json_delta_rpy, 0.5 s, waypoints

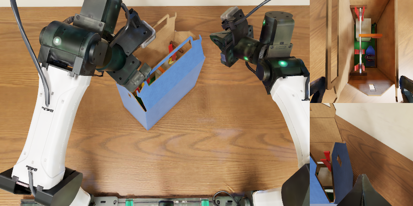R 458 -130 258, 62 61 -49, 70 -72 -1, 0. L 340 91 325, 32 -33 -89, -71 -70 1, 92. Camera 53 36 883, 32 0 -95, 0 -100 0

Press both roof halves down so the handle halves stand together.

{"right": {"position": {"x": -0.1, "y": 0.1, "z": -0.1}}, "left": {"position": {"x": -11.2, "y": -13.7, "z": -33.3}, "rotation": {"roll": 4.2, "pitch": 3.7, "yaw": 0.5}, "grip": 1.00}}
